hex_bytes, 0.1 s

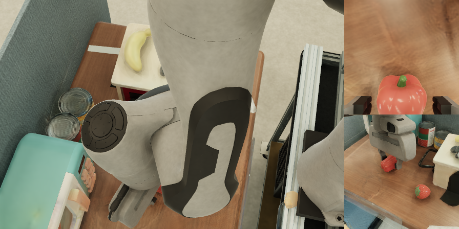R -20 768 245, 24 97 6, 51 -17 84, 65. Camera 796, 0 89 45, 100 0 0

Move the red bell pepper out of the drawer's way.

7FB8047FF8018077F93A5
